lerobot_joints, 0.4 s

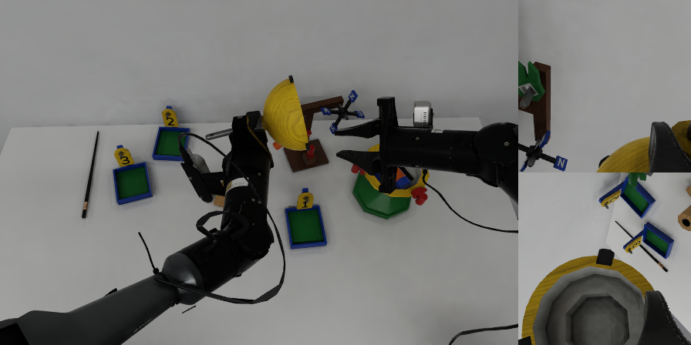R joints 10 89 -67 65 44 36, 378 -88 267, 46 74 -49, -66 -8 -75, 29. L joints -47 93 -61 -75 -44 -42, 402 58 290, 98 -11 -17, 19 20 96, 25. Camera 18 67 782, 52 -2 -86, -4 -100 0
{"right_j1.pos": 10.3, "right_j2.pos": 88.5, "right_j3.pos": -66.7, "right_j4.pos": 65.5, "right_j5.pos": 43.8, "right_j6.pos": 35.5, "right_grip.pos": 29, "left_j1.pos": -47.3, "left_j2.pos": 92.6, "left_j3.pos": -61.4, "left_j4.pos": -74.8, "left_j5.pos": -44.4, "left_j6.pos": -41.7, "left_grip.pos": 25}

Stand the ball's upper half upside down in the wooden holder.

{"right_j1.pos": 19.5, "right_j2.pos": 92.7, "right_j3.pos": -75.6, "right_j4.pos": 62.1, "right_j5.pos": 42.4, "right_j6.pos": 27.7, "right_grip.pos": 30, "left_j1.pos": -46.2, "left_j2.pos": 90.0, "left_j3.pos": -58.1, "left_j4.pos": -81.8, "left_j5.pos": -47.6, "left_j6.pos": -52.4, "left_grip.pos": 0}
